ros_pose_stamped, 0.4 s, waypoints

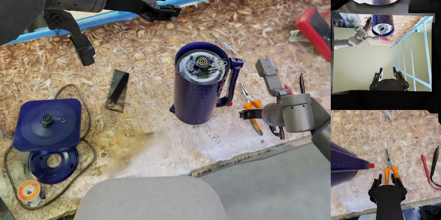R 493 -262 16, 51 10 -85, 20 -98 0, 36. L 473 -8 420, 44 -76 -47, 86 50 -1, 39. Camera 19 6 803, 52 -2 -85, 0 -100 3
right_pose: {position: {x: 0.4929, y: -0.2623, z: 0.0157}, orientation: {x: -0.958, y: -0.097, z: -0.268, w: 0.025}}
right_gripper: {position: 0.0363}
left_pose: {position: {x: 0.4727, y: -0.0081, z: 0.4204}, orientation: {x: 0.426, y: 0.744, z: -0.259, w: 0.444}}
left_gripper: {position: 0.0385}

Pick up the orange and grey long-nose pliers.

right_pose: {position: {x: 0.4880, y: -0.2628, z: 0.0128}, orientation: {x: -0.962, y: -0.096, z: -0.256, w: 0.023}}
right_gripper: {position: 0.0354}
left_pose: {position: {x: 0.4727, y: -0.0080, z: 0.4207}, orientation: {x: 0.427, y: 0.744, z: -0.259, w: 0.444}}
left_gripper: {position: 0.0380}
